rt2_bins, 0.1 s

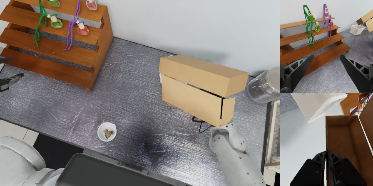R 454 -145 175, 80 56 24, -59 63 50, 5. L 260 508 184, 73 -39 -56, -49 -87 -3, 82. Camera 117 -11 821, 29 9 -95, 31 -95 0

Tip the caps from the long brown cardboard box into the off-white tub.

0 125 124 128 136 137 122 255 128 128 128 128 128 128 0
